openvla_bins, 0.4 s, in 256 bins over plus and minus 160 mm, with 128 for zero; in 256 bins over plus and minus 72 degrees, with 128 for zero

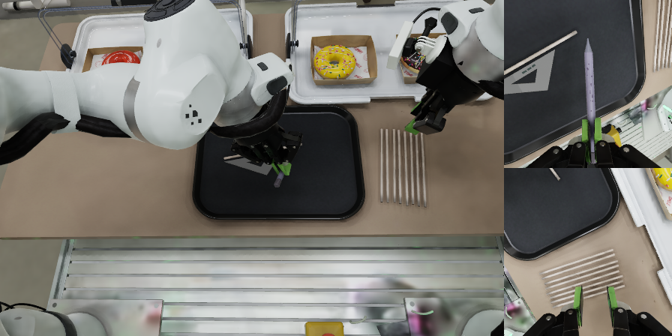R 297 -87 671, -11 36 93, 43 -82 37, 34. L 54 -3 674, 43 53 73, 86 -1 -50, 9. Camera 712, -7 -43 -90

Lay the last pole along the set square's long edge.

184 125 106 130 137 149 127 169 126 143 163 116 147 0
